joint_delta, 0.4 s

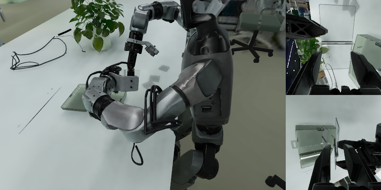R joints -93 -67 62 -12 -8 -45 57, 241 -28 186, 9 48 -87, -22 86 45, 20. L joints -70 59 -55 12 15 -56 -24, 275 0 165, 5 -90 -42, -5 42 -91, 50. Camera 48 526 563, 19 -73 -65, -97 -25 0

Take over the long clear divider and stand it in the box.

R505511504492485512497501 L500500500500500500500490
